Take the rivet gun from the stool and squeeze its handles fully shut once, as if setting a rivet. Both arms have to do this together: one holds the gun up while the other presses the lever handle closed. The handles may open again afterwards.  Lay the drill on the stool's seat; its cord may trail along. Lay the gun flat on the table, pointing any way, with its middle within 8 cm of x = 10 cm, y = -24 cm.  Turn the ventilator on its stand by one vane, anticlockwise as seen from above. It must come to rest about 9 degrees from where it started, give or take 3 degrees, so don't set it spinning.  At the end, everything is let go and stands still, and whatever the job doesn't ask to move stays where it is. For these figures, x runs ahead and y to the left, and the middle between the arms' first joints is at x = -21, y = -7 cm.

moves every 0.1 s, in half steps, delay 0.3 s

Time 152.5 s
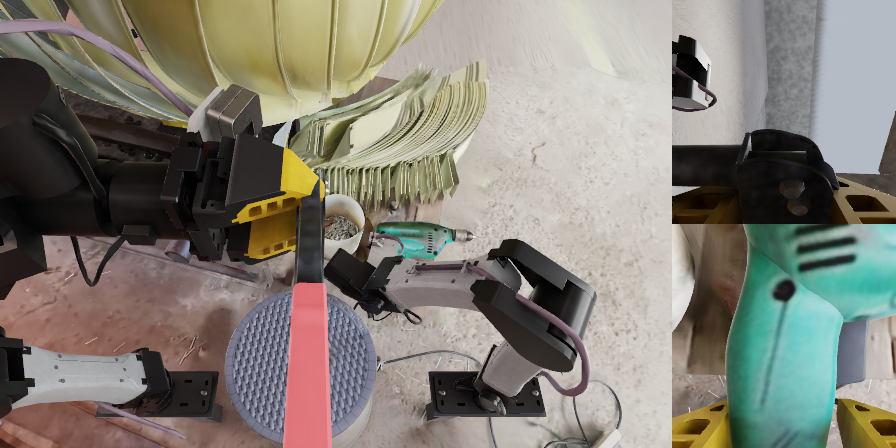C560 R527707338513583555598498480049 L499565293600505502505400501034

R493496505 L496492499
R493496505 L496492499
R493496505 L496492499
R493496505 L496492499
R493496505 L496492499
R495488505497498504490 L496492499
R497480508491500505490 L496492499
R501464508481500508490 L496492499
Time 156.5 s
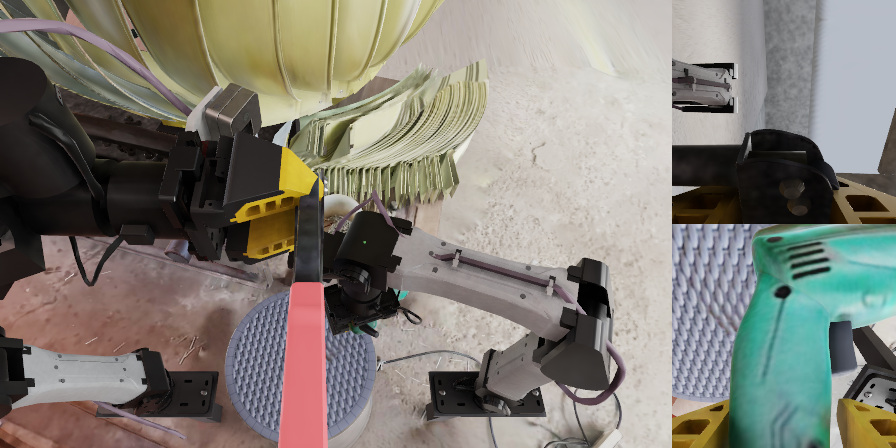C560 R512669299502600495593500538049 L499564293600504502504400501034

R445472456515480508490 L498496500
R445472456513480508490 L498496498
R445472456513478510490 L498496500
R449472459513478510490 L498496500
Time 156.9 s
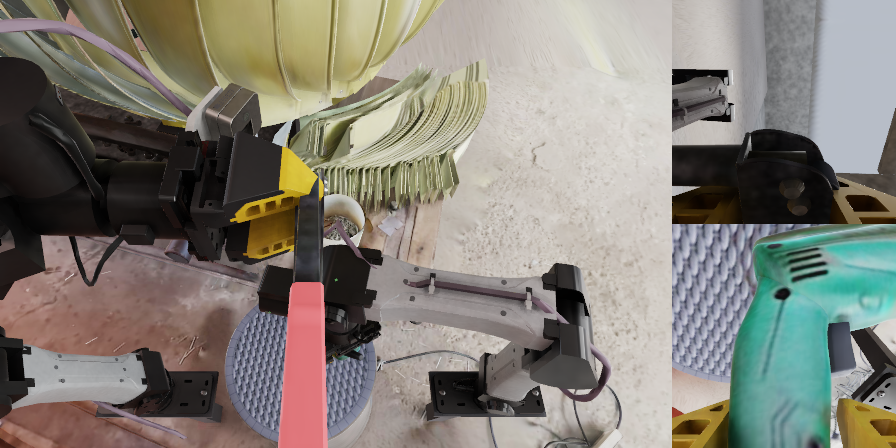C560 R503669289503600495585500553049 L499564293600504502504400501034

R455484458513478512490 L496496499
R457496458513478512490 L498496500
R476520467513488512490 L498496502
R484540472510494513490 L498496502
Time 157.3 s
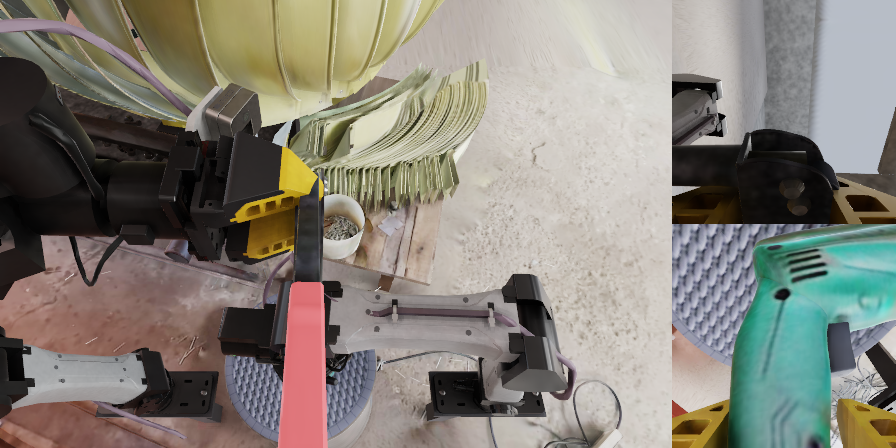C560 R495670281503600496577500564049 L499564293600504502504400501034

R497558473514498518490 L498496500
R516570474517500520490 L498496500
R524578471521502523490 L498496500
R532580470525502525490 L498496500
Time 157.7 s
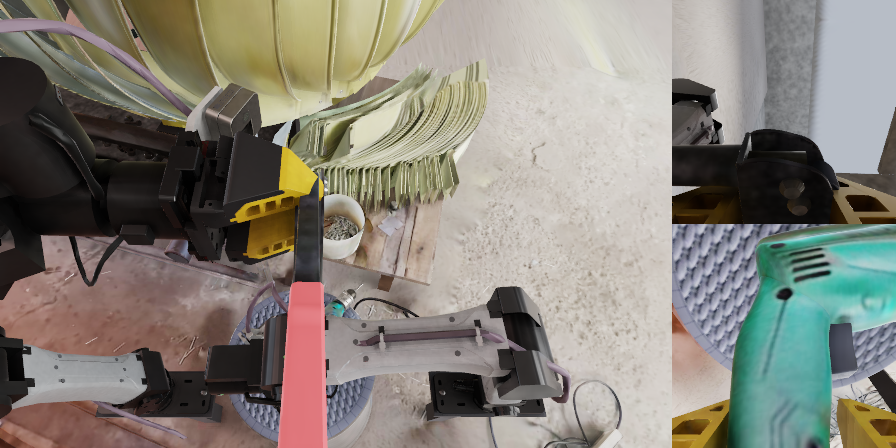C560 R491675276497600507572498570049 L499564293600504502504400501034

R538578471525504525490 L498496500
R540570475523506525490 L498496500
R533550480512508518490 L498496500
R528540486510510517490 L498496502
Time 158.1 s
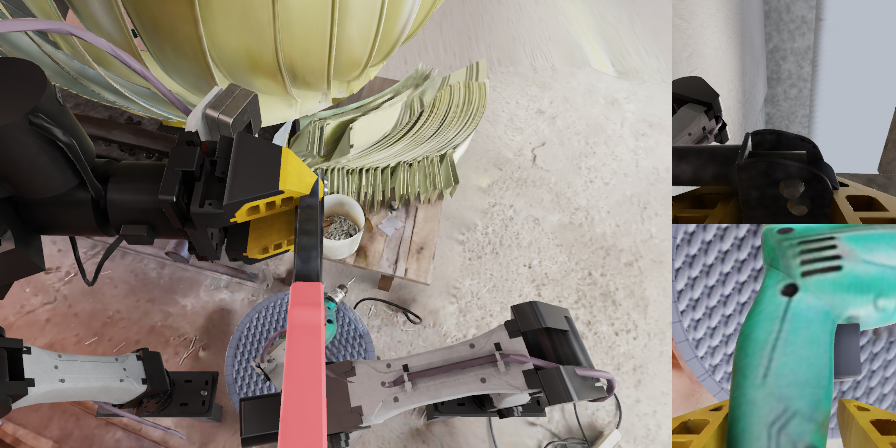C560 R492685273481596522570497572049 L499564293600504502504400501034

R524540485508510519490 L498496502
R526544487508510519490 L498496500
R524540489502508512490 L498496500
R523538491499508510490 L498496500
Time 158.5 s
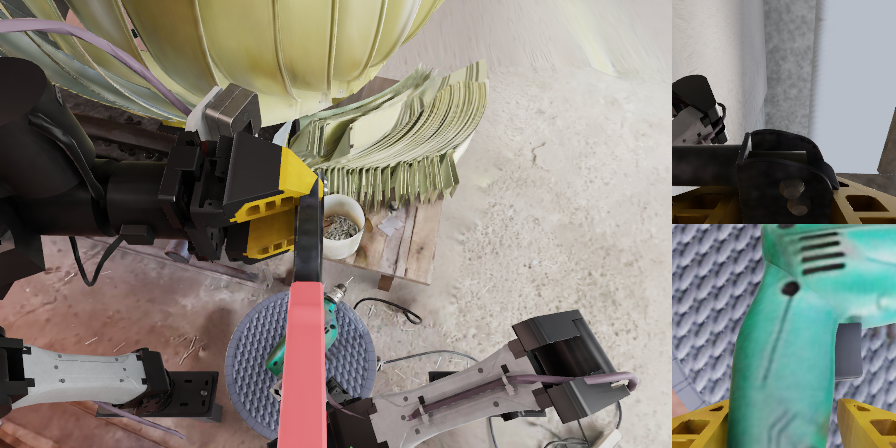C560 R494691271469588536569495573049 L499564292600504502504400501034

R521540491499508510490 L498496500
R523542491501508510490
R523544491501508510490
R523546493501508510490
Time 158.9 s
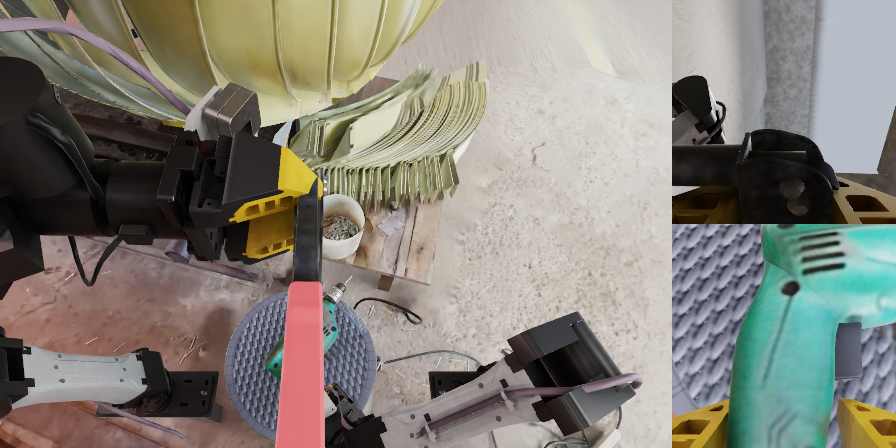C560 R494694270459580544569495572049 L499564292600504502504400501034

R523544493497508506490
R525538493494506501490
R525534493490506497490
R525534493488506496535
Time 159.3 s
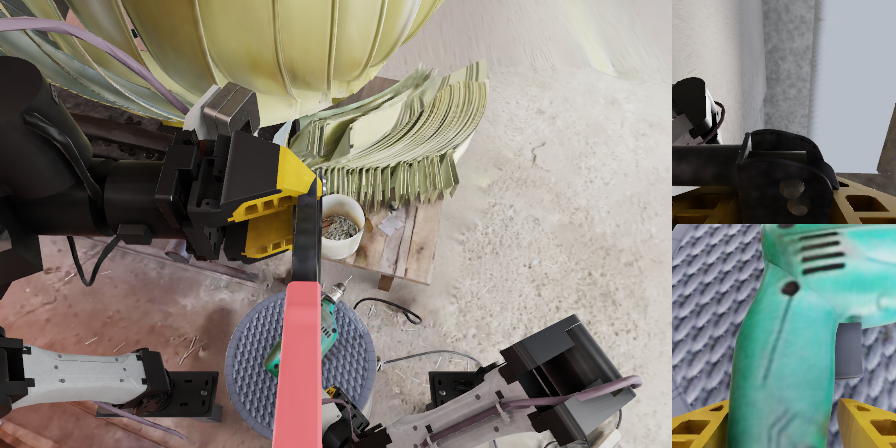C560 R494696270453573549569496572049 L499564292600504502504400501034

R525534493488506496535
R527534495489506494528
R530530502493506493500
R530528504495508495500
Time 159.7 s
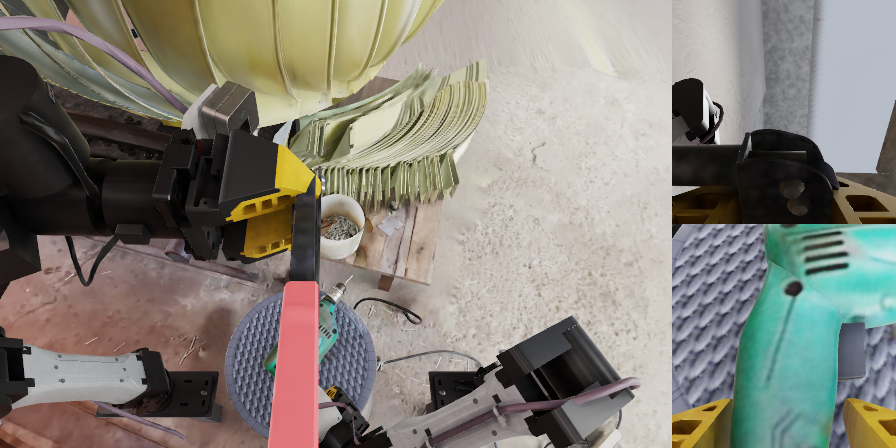C560 R493697269452573548569498572069 L499563292600503502503400501034

R528526504497508496500
R527526506497508496500
R527526506497508496500
R527524506497508496500
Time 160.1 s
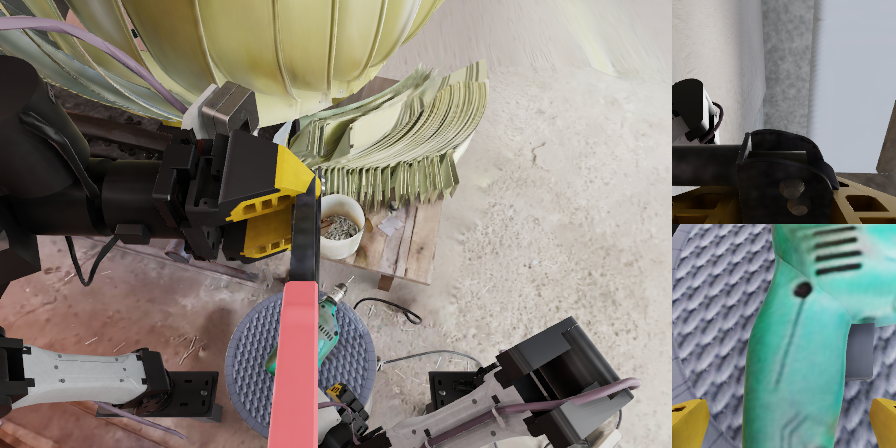C560 R493697269452575546569499573083 L499563292600503502503400501034

R527524506497508496500
R527524506497508496500
R527522506496508497500
R527522506496508497500
R524520503496506497500
R520516503496506497500
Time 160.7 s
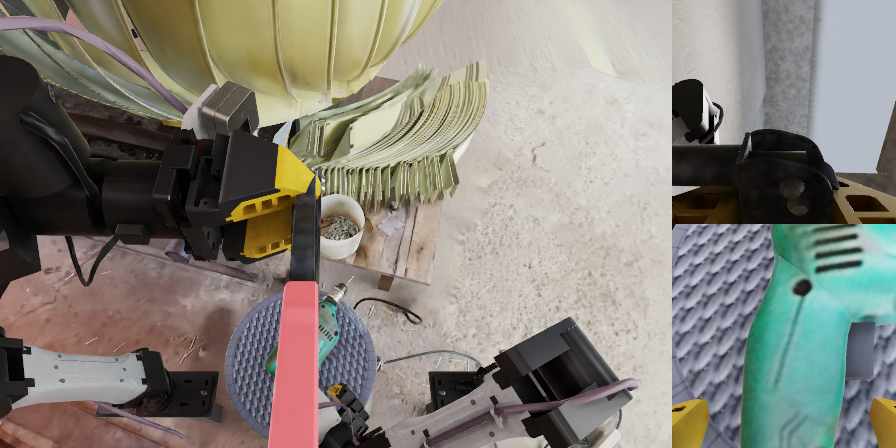C560 R494698269453575547569499572083 L499563292600504502503400501034

R520516503496504497500
R520516503496504497500
R520516503
R520514503
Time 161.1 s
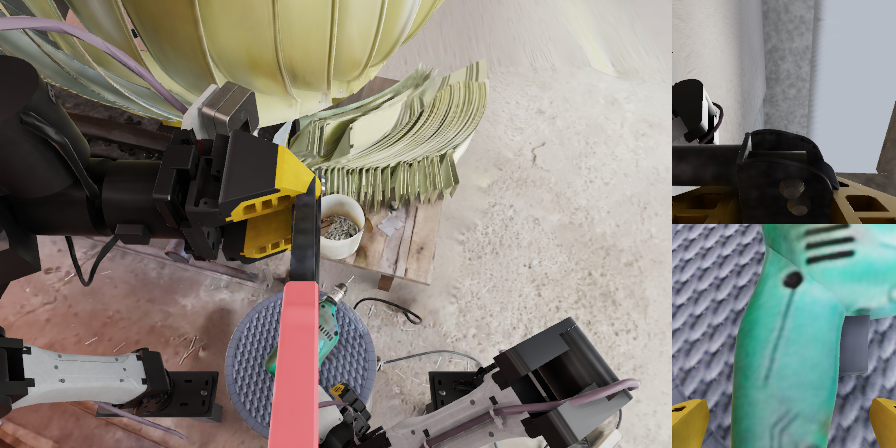C560 R494699269453575547570499572083 L499563292600504502503400501034

R520514503
R518514502
R518514502
R518514502
R518514502
R518514502
R514510502
R508504499
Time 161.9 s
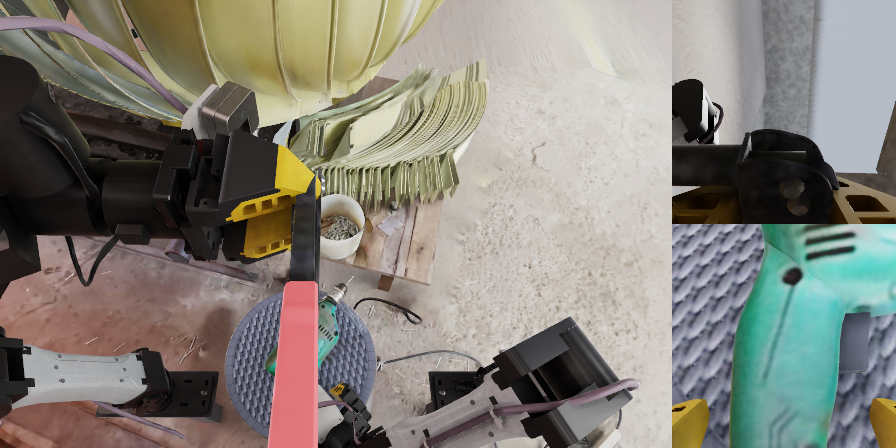C560 R495699269454576546570499572084 L499563292600504502503400501034

R508504499
R508504501
R508504501
R508504501
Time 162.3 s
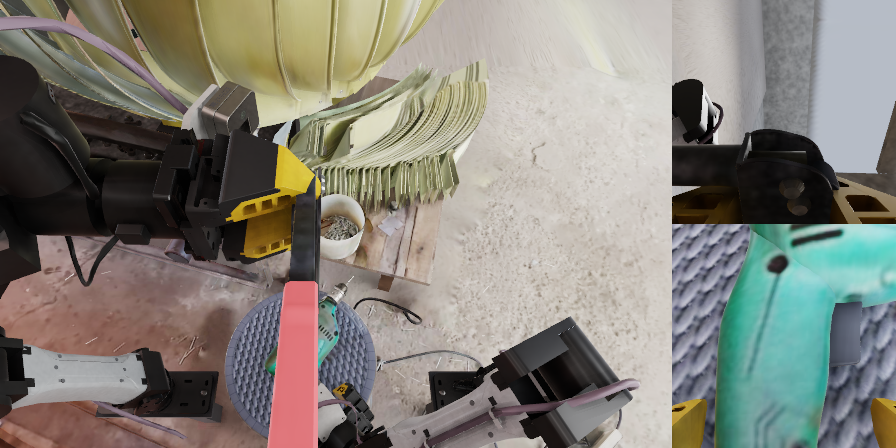C560 R496700269455576547571499570084 L499563292600504502504400501034

R508504501
R509480493
R512458485
R510414471
R495372459495502509500
R483342461482504530500
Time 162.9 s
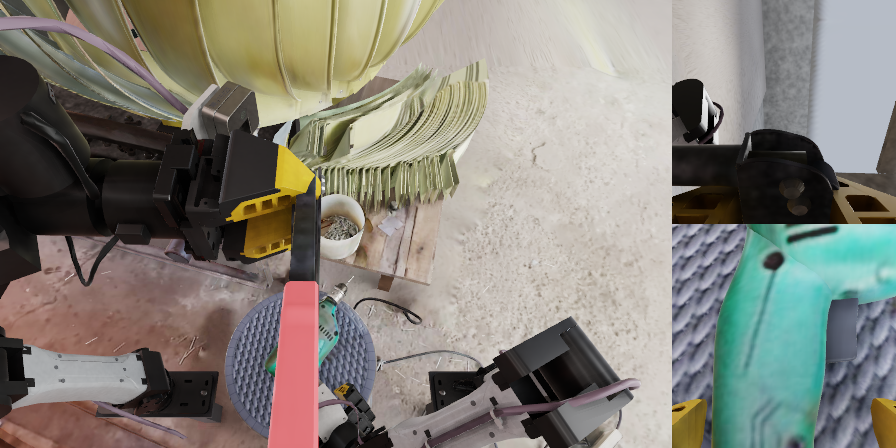C560 R499699269457577548571495571084 L499564292600504502504400501034

R481338475470506542500
R493340495464506546500
R499342504462506545500
R503344508460504543500
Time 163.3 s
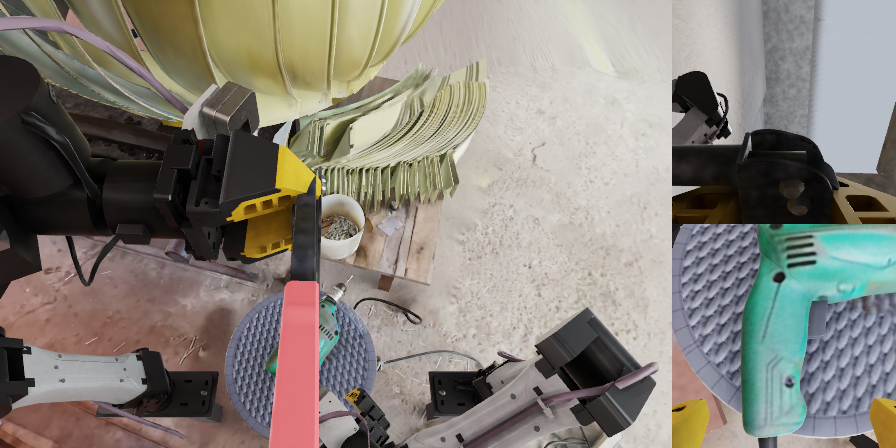C560 R501681265454577544570501571084 L499564292600504502504400501034

R506344515460504541500
R508346515462504541500
R510346515462502541500
R512346516463502539505
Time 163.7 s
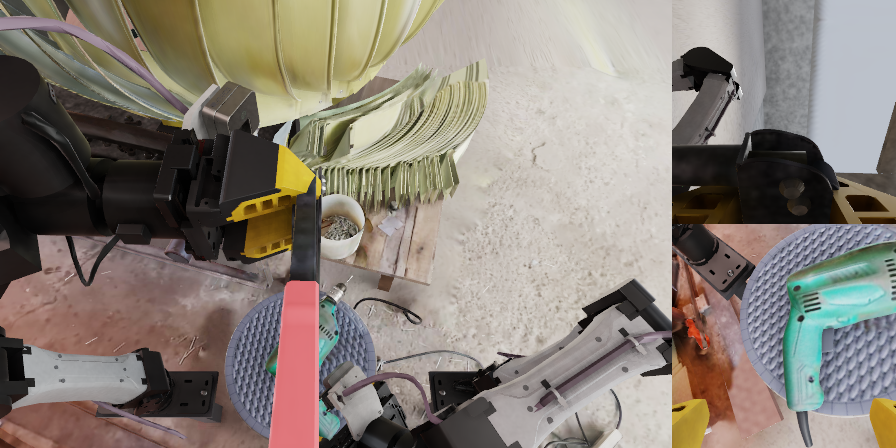C560 R503661265440573532568527568084 L499564292600504502504400501034

R514346518463502539505
R514346516463502539500
R518348516463500539500
R520346517461500539500
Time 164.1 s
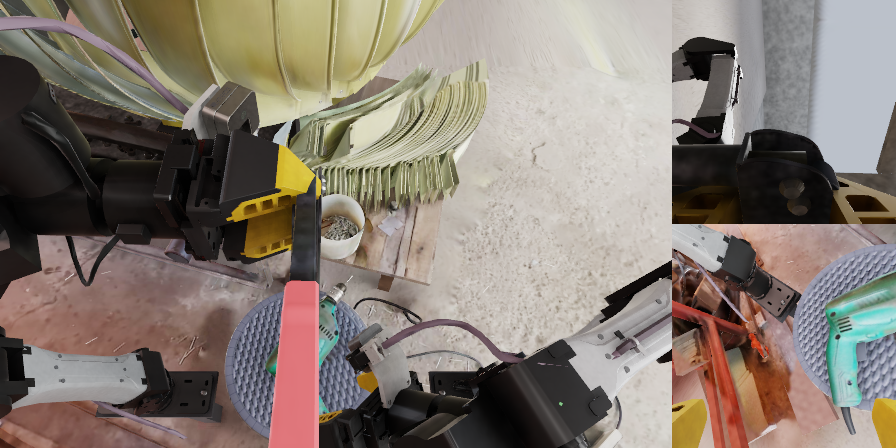C560 R504638268425563520561553559087 L499564292600504502504400501034

R522346517461500539500
R524348515461498539500
R526350514463498539500
R527350512463496539500
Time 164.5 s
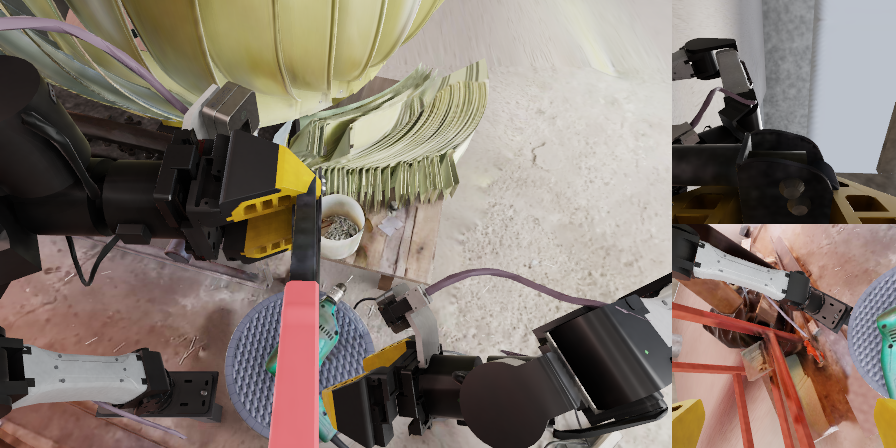C560 R506615271413549510548575545088 L499564292600504502504400501034

R527348512460496541500
R527348512460496541505
R521354507461494539505
R518354504463494537500
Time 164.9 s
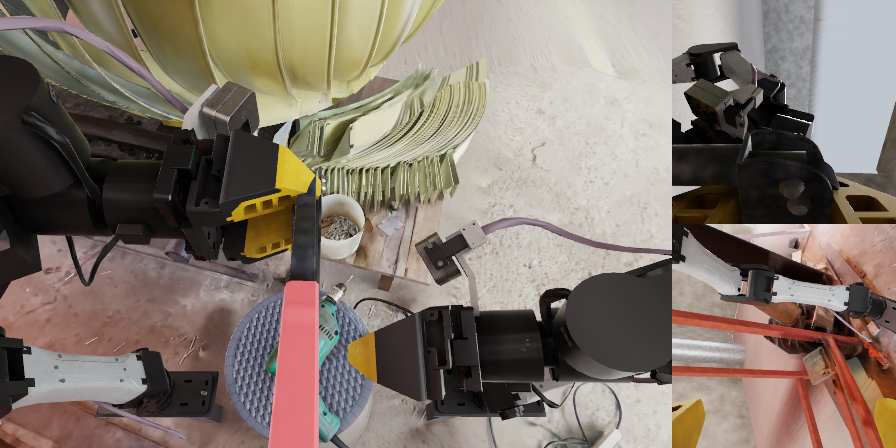C560 R510591275405530504530591528088 L499564292600504502504400501034

R520354505463494539500
R518400500472494527500
R515448496484494514500
R509476493493494507500
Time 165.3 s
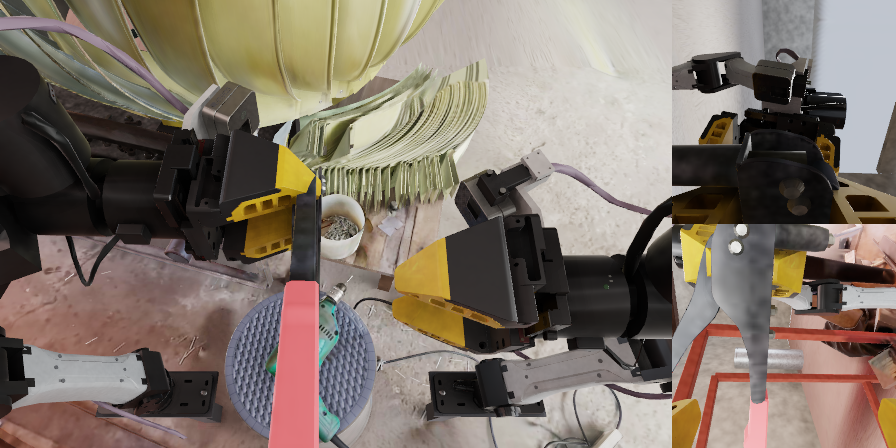C560 R513565278400506502507600507093 L499564292600504502504400501034

R506486497496496503500
R506486499
R508486499
R510486501
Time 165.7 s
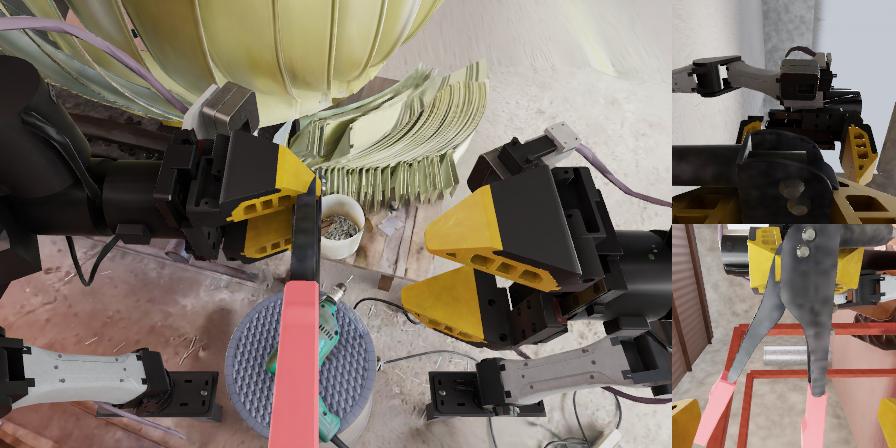C560 R514560278400502500502600501093 L499564292600504502504400501034

R510486501
R510486501
R490488503
R467490504
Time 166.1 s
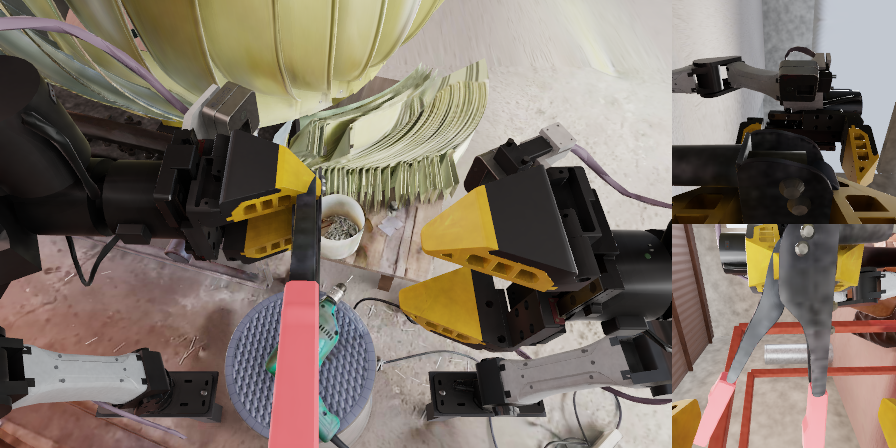C560 R513560278400502499502600500093 L499564292600504502504400501034

R447492503
R437500504
R435506504
R441502502
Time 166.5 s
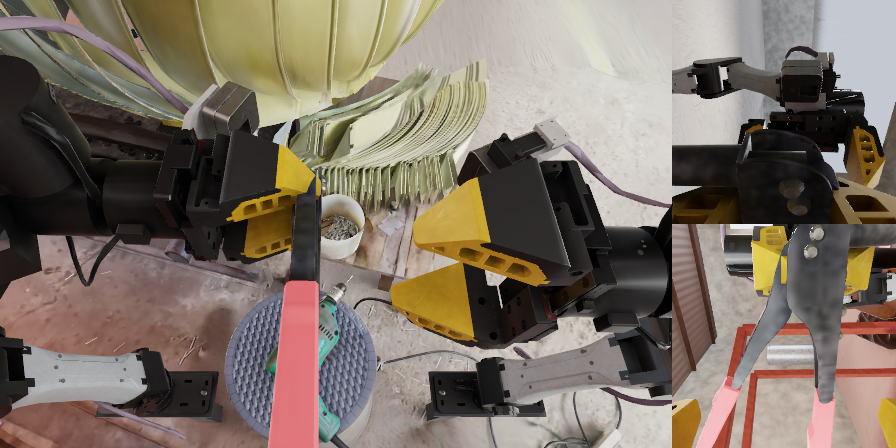C560 R511558278400500499500600500093 L499564292600504502504400501034

R466498502
R475496503500500502500
R484486502499500506500
R484486502
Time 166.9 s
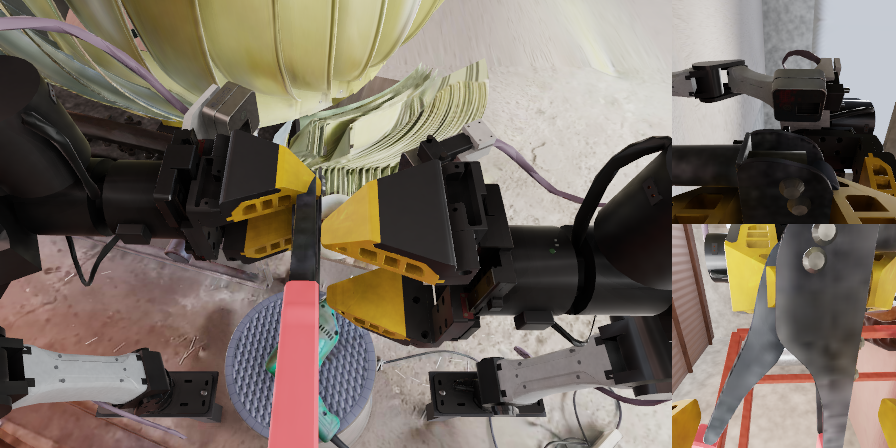C560 R497562278400504499504600500093 L499564292600504502504400501034

R482494502
R490494503
R499490504
R504496503499500504482
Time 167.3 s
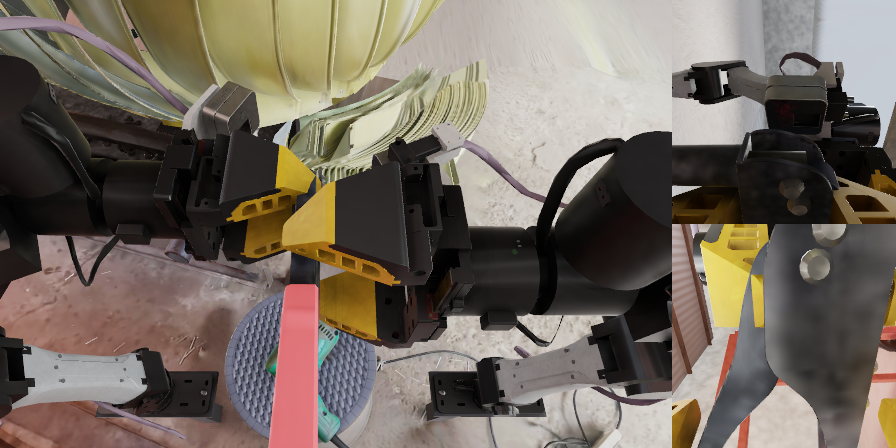C560 R493561278400503499503600499093 L499564292600504502504400501034

R504502503499500504482
R506506503500500502491
R508506503500500502476
R512502504499500504476
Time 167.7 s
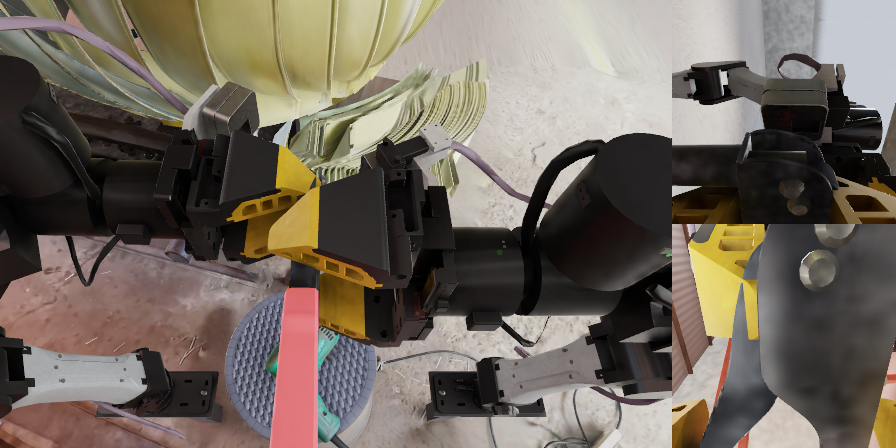C560 R492561278400502499502600499080 L499564292600504502504400501034

R512502502500500502489
R510500503502500502471
R512498504501500504471
R512500504502500502463
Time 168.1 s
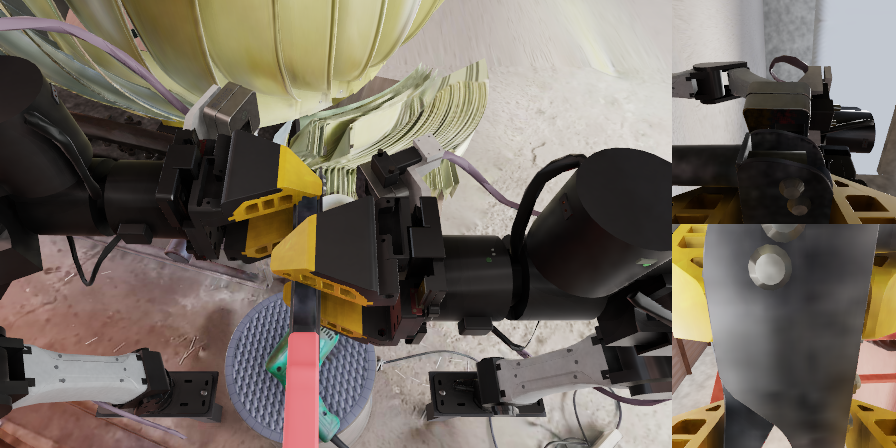C560 R492565278400503499503600498052 L499564293600504502504400501034

R512498504500500502466
R510496503500500502466 L496496497
R510496503500500502466 L496496497
R510496503 L496496497
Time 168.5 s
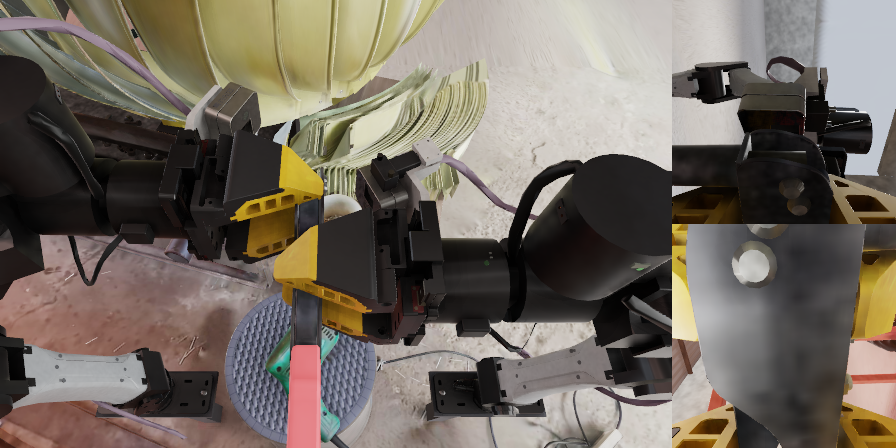C560 R492565278400502499502600499035 L499564293600504502504400502034

R510496503 L496496497
R510496503 L496496497
R510494503 L496496497
R510494501 L496496497
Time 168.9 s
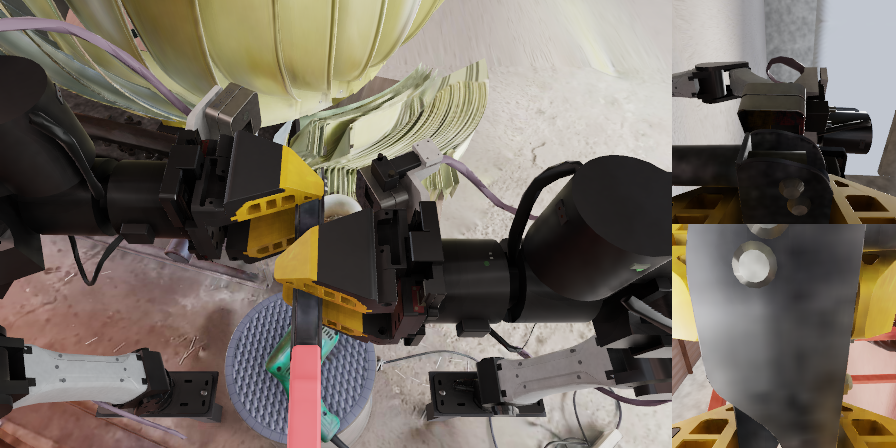C560 R492565278400502499502600499035 L499564293600505502505400502034

R510496501 L496496497
R510494501 L496496499
R510494501 L496496499
R510494501 L496496497
R510494501 L497496496
R510494501 L497496496
R508494501 L496496497
R508494501 L496496497
R508494501 L496496497
R508494501 L496496497
R508494501 L496496497
R508494501 L497496496
R508494501 L497496496500502498526
R508494501 L497496496500502498526
R508494501 L497498496500502498522
R506480503501500508490 L497506496
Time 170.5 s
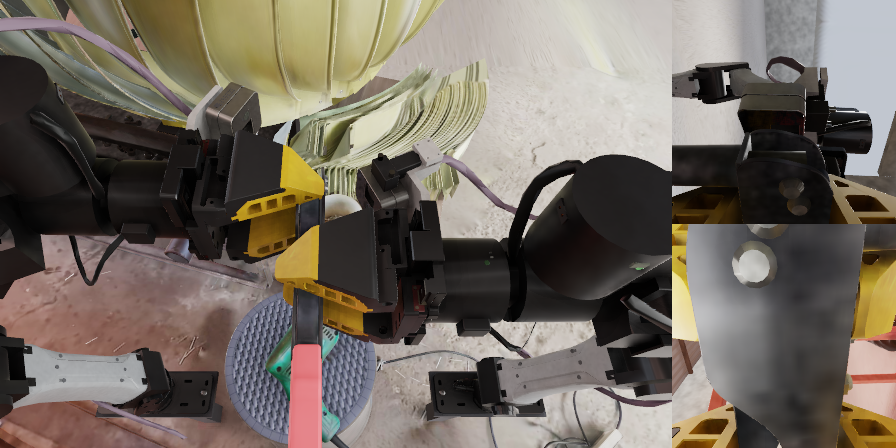C560 R492565278400502499502600499035 L499564293600504502504400502037

R506482503501500508490 L497506496
R504484503499502506490 L497508496
R526488501499502506490 L474508495504502503500
R548494502499502506490 L450510495505502505500
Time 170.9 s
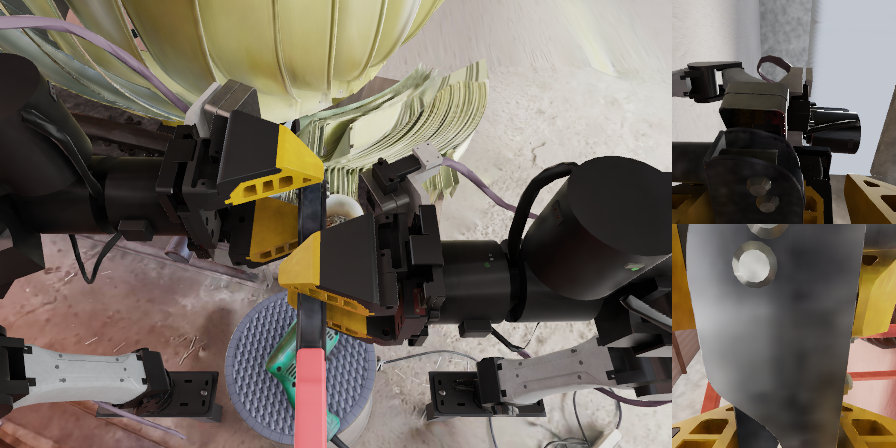C560 R493567278400504498504600499035 L499563293600502502502400504060

R566510517502504500490 L434510511505492505500
R570526531505508493490 L430510523506484503500
R547512528506506497490 L460524525503486508500
R520518531511506491490 L490542545496482514500
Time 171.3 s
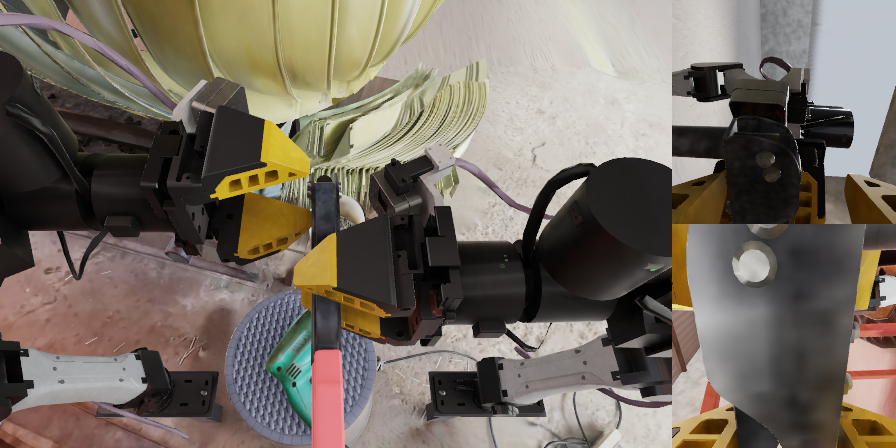C560 R497568278400506498506600500035 L495562294600501504501400504060

R501530540516506484490 L504554565493476519500
R490532543516506482490 L505556569491474519500
R488528545516504484490 L499556570492470517500
R492530547515504482490 L490554573492468517500
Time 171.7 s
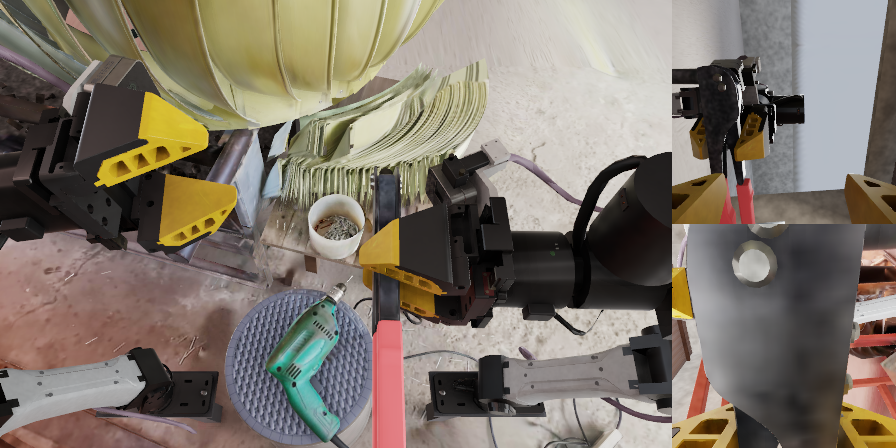C560 R508576287402517508517599501035 L481556296598494516494400499060

R494528546514504484490 L492556576492466517500
R496526546512504483490 L488554573490466517490
R495528550513504481490 L486558577490464517490
R495532552511504479490 L484558579490464517495
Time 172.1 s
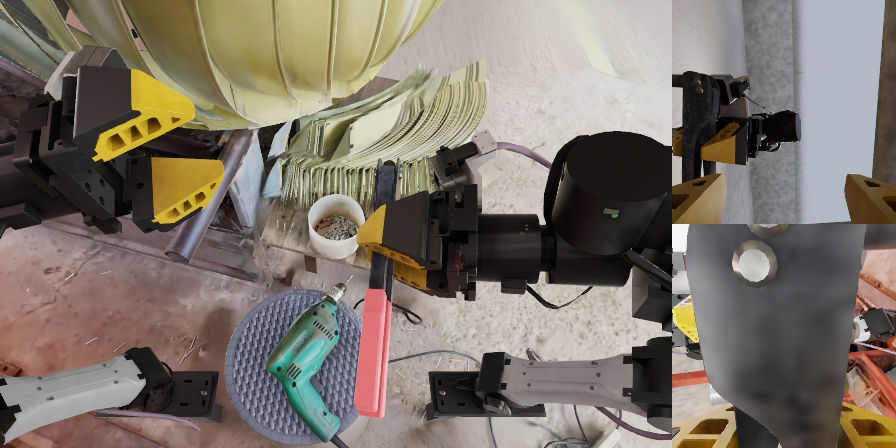C560 R508585296406531516531595502035 L477557302596494529494400498060

R495528556511504481490 L482558576488464517490
R499526556508504483490 L480558576488466517490
R501526557508504483490 L476560576488464517495
R501530557506502483490 L474562573486466516489
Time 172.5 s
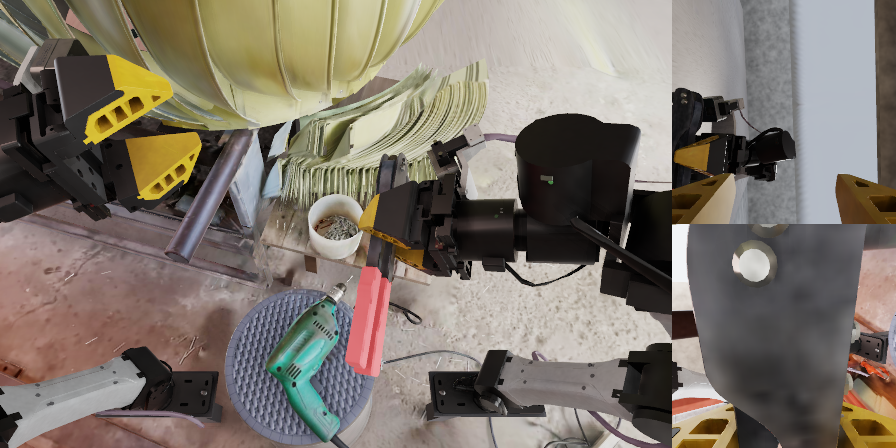C560 R511596307415548524549587500035 L471557309588493546494400497046

R498534558506502483490 L472560571486466516490
R498538558505502480490 L471560571486466516495
R493526539504498486490 L484560560486474516500
R496536544502500484490 L482560558484474516490
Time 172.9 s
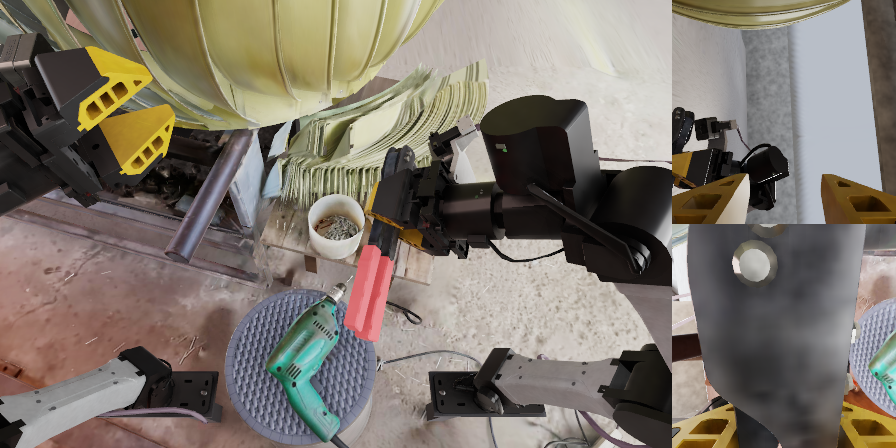C560 R514604315424558529559580495035 L465557314580493559494400496034

R501542553502502482490 L476560561484472516490
R506558561499506478490 L465560566484466514495
R500548548498502482490 L476558557484474514500
R502550549499502480490 L475558555484474514490
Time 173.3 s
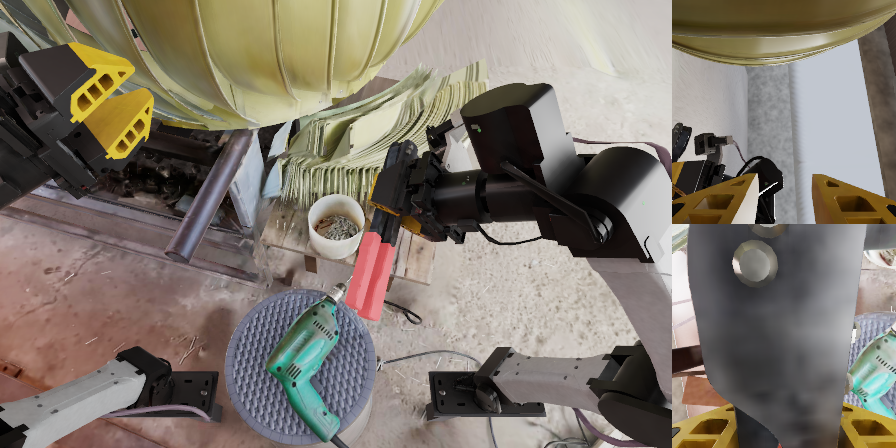C560 R517611323432566532568573492035 L459558319570493571494400496022

R507554551499504480490 L470558559484472514490
R512564562497506475490 L462560560484468514495
R505552551497502479490 L473560555482474514500
R508554549497502479490 L471558553482474514493
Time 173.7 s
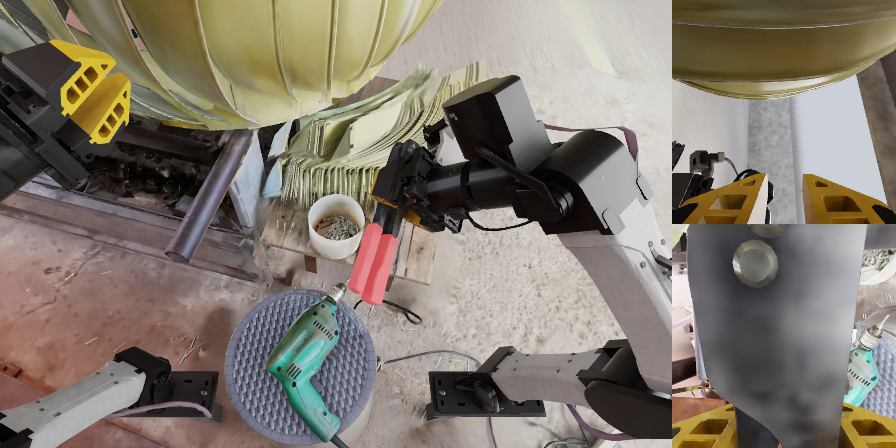C560 R519618329440574532574566487035 L454558322562493578494400496015

R512560548497502477490 L464558556482472514494
R517570555495502473490 L456558557482468512500
R510556546497500479490 L469558550482474512500
R512560544497500479490 L467558550482474512500
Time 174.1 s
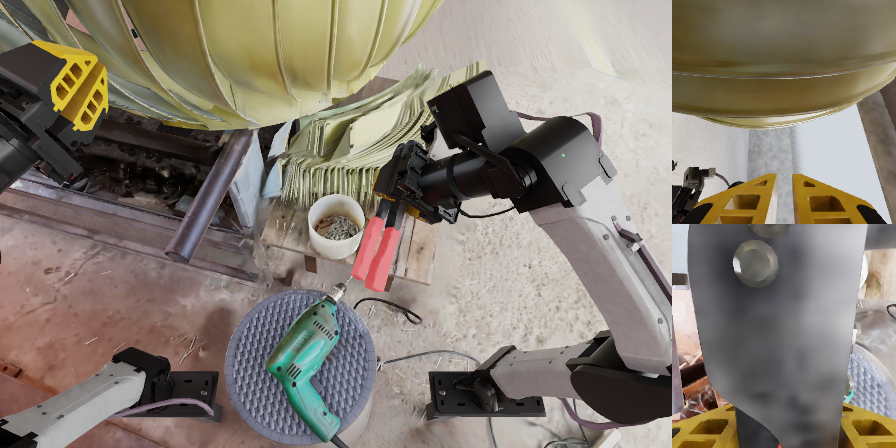C560 R522627336451581531580556481035 L448559325551493586494400495004

R517564543495500477490 L459558553482470512500
R520574551493502475490 L450558556482466512500
R512560544495500479490 L463556550482474512500
R515564542497500479490 L461554549483474510500
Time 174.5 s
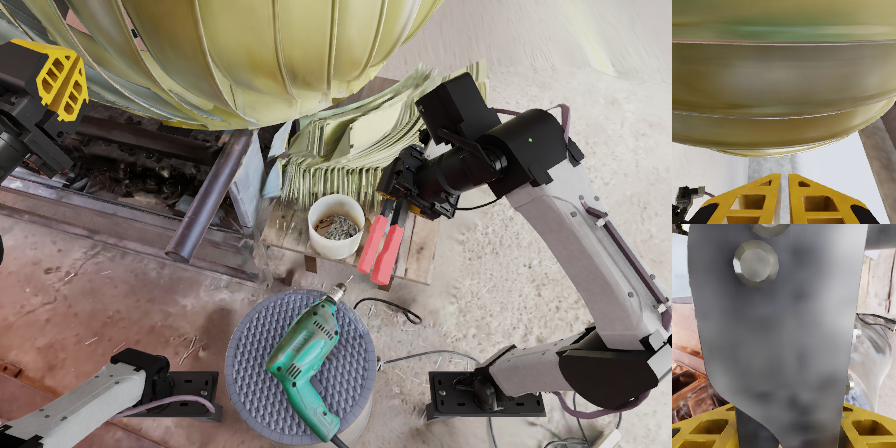C560 R527637342462588529586545476035 L441560328537494593495400495002

R517566543497498479490 L455554551483472510500
R522578545493500477490 L447554553481468510500
R517564539494498481490 L461554547481476510500
R518566535494498481490 L458554555481476510500
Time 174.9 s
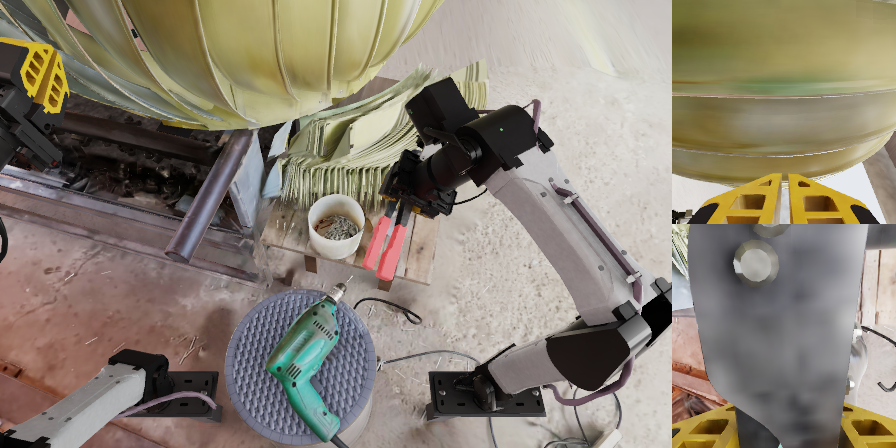C560 R530646347471592525589535473035 L435560330526494596495400495002

R518570533494498481490 L449556564481472508500
R523584537491498477490 L440560573479468507500
R518570529490498481490 L457564569477476507500
R521572527492496481490 L474564561475486507500
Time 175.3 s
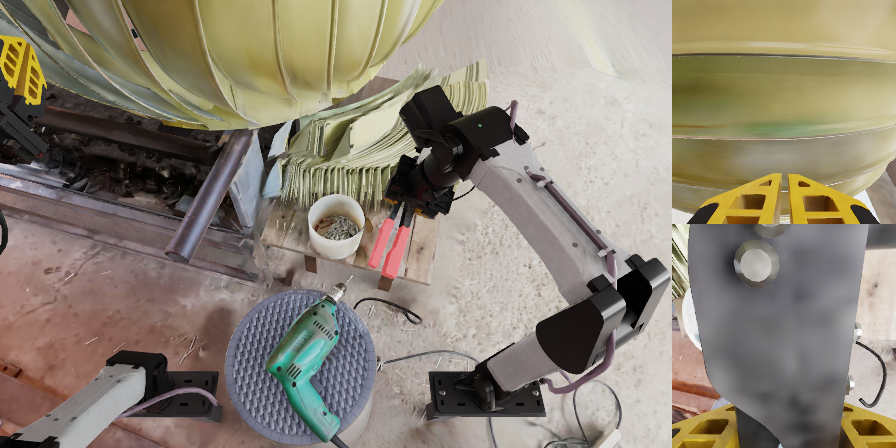C560 R533656352481596521592525470035 L427560332511492599496400492002

R521574525492496483490 L485562552475492507500
R525588527490498481490 L488560549477494507500
R522574519490498483490 L490558547477494507500
R520574515490498485490 L490558545477496507500
